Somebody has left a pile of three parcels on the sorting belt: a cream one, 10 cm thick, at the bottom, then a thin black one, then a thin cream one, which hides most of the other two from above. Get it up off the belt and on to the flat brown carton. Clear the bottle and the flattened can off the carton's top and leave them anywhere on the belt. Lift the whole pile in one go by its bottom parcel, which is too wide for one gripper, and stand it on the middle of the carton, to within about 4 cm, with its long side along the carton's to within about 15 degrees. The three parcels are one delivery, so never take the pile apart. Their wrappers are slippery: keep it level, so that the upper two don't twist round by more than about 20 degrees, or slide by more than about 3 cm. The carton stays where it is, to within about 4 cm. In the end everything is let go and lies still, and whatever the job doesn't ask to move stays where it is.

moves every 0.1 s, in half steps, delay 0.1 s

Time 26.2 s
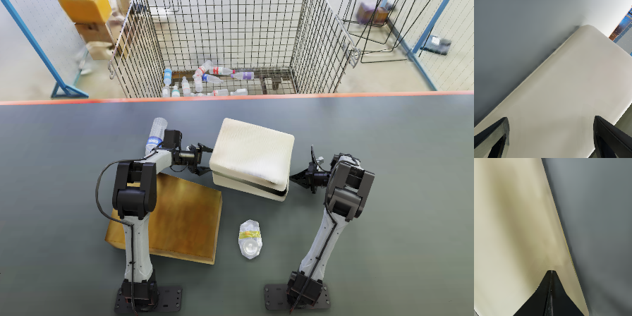C556 R553723380412539526529589465000 L481719397588543521519429568071

R497500498
R499504497
hold
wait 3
R494502501499500502500 L510498495500502500500
R489500503501498503500 L521496489498504499500
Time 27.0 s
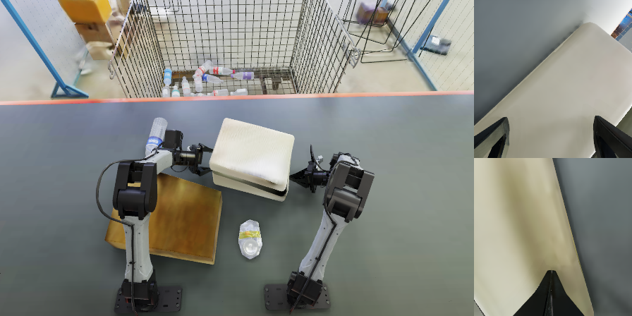C556 R552723380412540526530589465000 L482719397588543521519429568071

R471492505502496508500 L546486472498514492500
R455484507501494513500 L566478459496522483500
R433472510506492520500 L599462432494536472500
R409458514508488529500 L631444405492550464500
R391438516510488537500 L656422380492564452500
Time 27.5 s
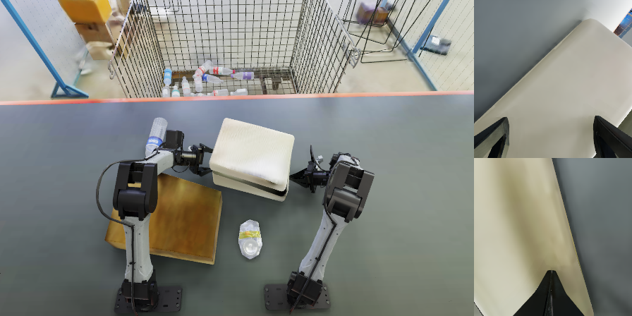C556 R552723380412540526530589465000 L482718396588544521519429568071

R370418522515486545500 L681398354491578443500
R365400524519484549500 L691378343492582438500
R356382525521484553500 L698358332492588434500
R359368529522484552500 L697344333492588434500
R360356528522484552500 L697330333492588434500
